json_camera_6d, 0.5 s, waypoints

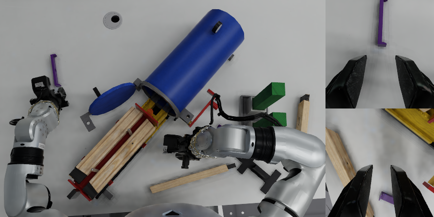R 40 104 754, -39 19 90, 10 -96 25, 22. L -300 -46 824, -16 -43 89, 97 -24 5, 36. Camera 839, 0 -23 -97
{"right": {"position": [0.040, 0.104, 0.754], "rotation": [-0.917, -0.187, -0.352, 0.100, -0.963, 0.251], "gripper": 0.022}, "left": {"position": [-0.300, -0.046, 0.824], "rotation": [-0.194, -0.869, -0.455, 0.968, -0.244, 0.053], "gripper": 0.036}}

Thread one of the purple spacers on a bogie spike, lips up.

{"right": {"position": [0.097, 0.118, 0.770], "rotation": [-0.876, -0.397, -0.275, 0.342, -0.912, 0.228], "gripper": 0.022}, "left": {"position": [-0.299, -0.047, 0.823], "rotation": [-0.182, -0.874, -0.451, 0.970, -0.233, 0.061], "gripper": 0.036}}
